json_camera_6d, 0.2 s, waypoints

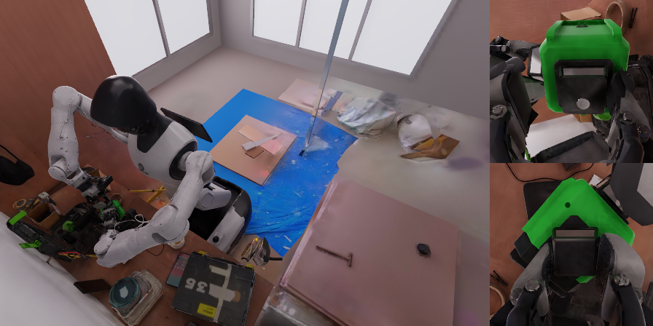R -684 202 1183, 55 72 41, -15 57 -81, 37. L -635 248 1161, -36 -45 82, 19 82 54, 65. Camera 1278, 0 -65 -76
{"right": {"position": [-0.684, 0.202, 1.183], "rotation": [0.819, -0.387, -0.424, -0.149, 0.570, -0.808], "gripper": 0.037}, "left": {"position": [-0.635, 0.248, 1.161], "rotation": [0.915, -0.347, 0.206, 0.192, 0.823, 0.535], "gripper": 0.065}}

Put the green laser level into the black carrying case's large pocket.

{"right": {"position": [-0.684, 0.202, 1.181], "rotation": [0.818, -0.391, -0.421, -0.148, 0.564, -0.812], "gripper": 0.000}, "left": {"position": [-0.628, 0.263, 1.153], "rotation": [0.911, -0.359, 0.202, 0.210, 0.826, 0.523], "gripper": 0.066}}
